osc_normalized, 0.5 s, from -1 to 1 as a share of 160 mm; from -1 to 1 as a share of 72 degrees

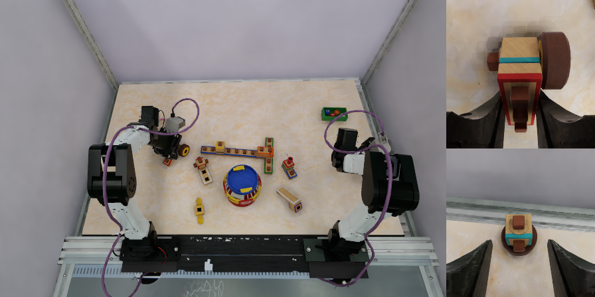R 290 -496 62, 11 -96 -26, -99 -11 0, 64. L 357 264 24, 30 -35 -89, -55 -82 14, 31. Camera -157 25 959, 50 4 -87, 1 -100 -4

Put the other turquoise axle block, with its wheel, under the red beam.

[0.050, -0.083, -0.033, -0.001, -0.020, 0.013, -0.35, 0.000, 0.000, 0.000, 0.000, 0.000, 0.000, 0.64]
